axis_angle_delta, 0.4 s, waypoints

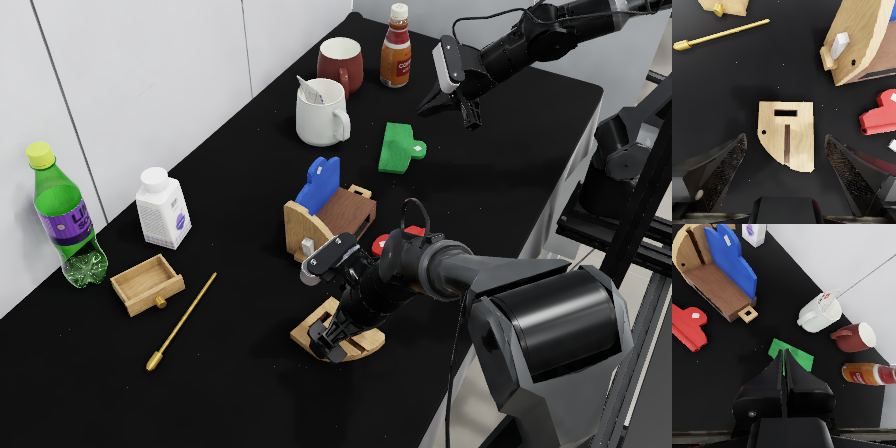R 293 -204 144, 67 20 -71, 59 -72 36, 0. L 243 162 45, 43 -8 -90, -22 -98 -1, 99. Camera -2 635 787, 33 -61 -72, -88 -48 0

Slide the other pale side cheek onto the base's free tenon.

right position: -3.0 -0.4 -0.1; rotation: 0.58 0.50 -0.64 18.2
left position: 1.3 -0.3 0.3; rotation: -0.42 -0.87 -0.25 3.5; gripper: 10.0
